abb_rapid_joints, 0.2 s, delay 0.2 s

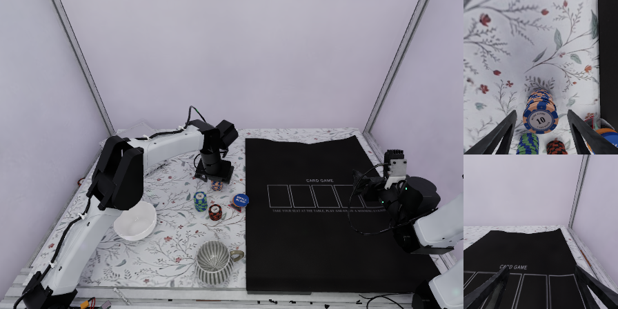R joints -3 91 13 71 -6 0, 378 -397 129, 99 7 -14, 6 -100 -2, 95. L joints -40 143 128 -63 -5 -25, 421 75 38, 19 -5 -98, -23 -97 0, 72. Camera -153 1 680, 74 3 -67, 2 -100 -2
T_ROB_R: MoveAbsJ [-2.6,90.7,13.4,71.1,-6.1,0.0], vmax, fine, tool0;
T_ROB_R: g_MoveTo 94.6;
T_ROB_L: MoveAbsJ [-40.0,142.9,127.8,-63.0,-5.3,-25.2], vmax, fine, tool0;
T_ROB_L: g_MoveTo 71.8;

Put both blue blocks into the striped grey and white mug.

T_ROB_L: MoveAbsJ [-40.2,143.2,126.8,-61.3,-6.6,-25.1], vmax, fine, tool0;
T_ROB_L: g_MoveTo 72.2;
